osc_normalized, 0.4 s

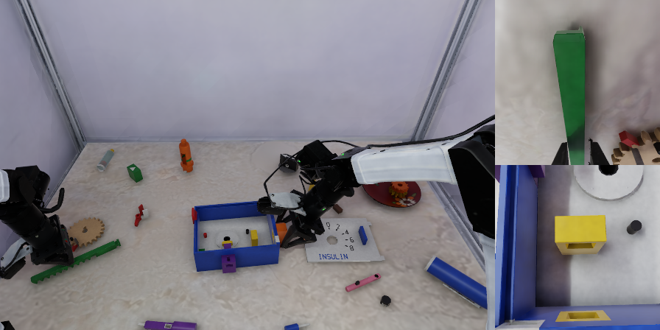R 307 -73 61, -6 57 -82, 99 11 0, 63. L 263 423 30, 9 -14 -99, 85 53 0, 15. Camera -169 10 665, 77 0 -64, 0 -100 0

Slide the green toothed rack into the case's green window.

[-0.009, -0.006, -0.004, -0.006, 0.009, -0.001, -0.08, 0.000, 0.000, 0.000, -0.003, 0.005, -0.001, 0.96]
